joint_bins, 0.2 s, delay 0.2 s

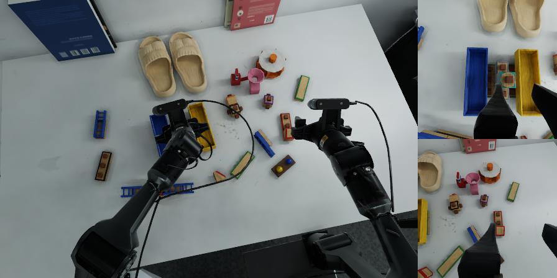R joints 3 68 -52 -13 35 21, 330 -309 216, 67 -12 -74, -17 -99 1, 67. L joints -43 112 -95 27 56 -61, 404 34 143, 52 2 -86, 9 -100 3, 46. Camera 118 13 930, 29 -6 -96, -19 -98 0

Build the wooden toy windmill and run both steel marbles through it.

128 128 128 128 128 128 174 132 121 137 117 128 111 121
